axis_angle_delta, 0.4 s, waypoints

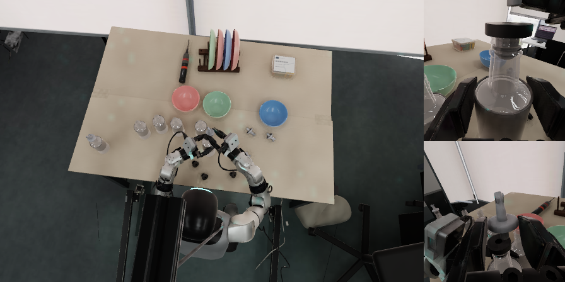R 336 12 247, 57 82 3, 80 -55 -24, 33. L 332 18 160, 60 -80 -3, -79 -60 12, 53. Camera -32 -43 1367, 29 4 -96, 15 -99 0

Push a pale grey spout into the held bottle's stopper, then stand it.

right position: -0.2 0.1 -0.7; rotation: 0.53 -0.84 -0.13 0.5; gripper: 2.1
left position: 0.1 -0.8 -0.3; rotation: -0.36 0.46 -0.81 1.6; gripper: 4.2
